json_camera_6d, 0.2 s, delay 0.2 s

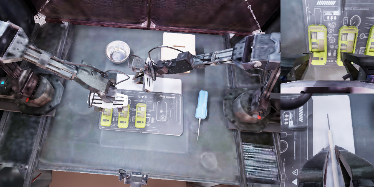R -28 -60 913, -72 21 66, 7 -93 37, 7. L -124 74 831, -1 38 92, 100 5 -1, 55. Camera 865, 2 -37 -93
{"right": {"position": [-0.028, -0.060, 0.913], "rotation": [-0.688, -0.314, -0.654, 0.072, -0.927, 0.369], "gripper": 0.007}, "left": {"position": [-0.124, 0.074, 0.831], "rotation": [0.050, -0.923, 0.382, 0.999, 0.052, -0.007], "gripper": 0.055}}

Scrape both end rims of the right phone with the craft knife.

{"right": {"position": [-0.036, -0.061, 0.917], "rotation": [-0.684, -0.316, -0.657, 0.072, -0.926, 0.371], "gripper": 0.000}, "left": {"position": [-0.144, 0.070, 0.841], "rotation": [0.051, -0.930, 0.365, 0.998, 0.055, 0.002], "gripper": 0.056}}
